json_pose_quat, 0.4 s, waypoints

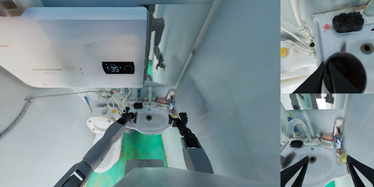R 452 -233 401, 93 3 -36, 2 -100 -3, 89. L 563 196 196, 69 -7 -72, -18 -98 -7, 13. Base. Camera 156 59 1021, 66 0 -75, 0 -100 0
{"right": {"position": [0.452, -0.233, 0.401], "rotation": [0.017, -0.824, -0.002, -0.566], "gripper": 0.089}, "left": {"position": [0.563, 0.196, 0.196], "rotation": [0.000, 0.923, -0.097, 0.374], "gripper": 0.013}, "base": [0.000, 0.000, 0.000]}

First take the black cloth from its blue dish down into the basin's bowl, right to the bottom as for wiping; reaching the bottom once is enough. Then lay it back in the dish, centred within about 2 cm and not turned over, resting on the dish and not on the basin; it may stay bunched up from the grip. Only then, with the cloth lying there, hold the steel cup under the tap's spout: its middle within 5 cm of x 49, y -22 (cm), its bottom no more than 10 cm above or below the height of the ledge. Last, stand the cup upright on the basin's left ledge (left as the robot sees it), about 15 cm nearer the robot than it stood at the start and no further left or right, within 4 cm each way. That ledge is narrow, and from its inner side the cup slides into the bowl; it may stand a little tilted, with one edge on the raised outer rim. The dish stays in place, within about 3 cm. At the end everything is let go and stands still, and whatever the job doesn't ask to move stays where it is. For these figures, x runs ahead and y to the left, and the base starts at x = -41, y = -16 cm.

{"right": {"rotation": [0.017, -0.825, -0.002, -0.565]}, "left": {"position": [0.564, 0.195, 0.198], "rotation": [0.000, 0.922, -0.098, 0.375], "gripper": 0.000}}
